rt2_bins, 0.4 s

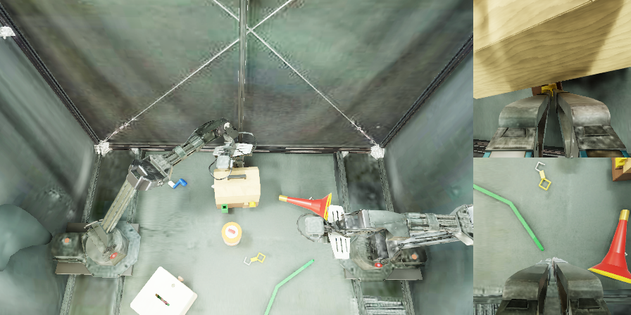R 0 -255 237, 0 29 -96, 100 0 1, 0. L 301 -2 97, -38 -28 -88, 13 93 -35, 0. Camera -229 12 1245, 45 0 -89, 2 -100 1

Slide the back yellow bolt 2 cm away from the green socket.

0 128 128 128 128 128 128 255 128 126 128 128 128 128 255
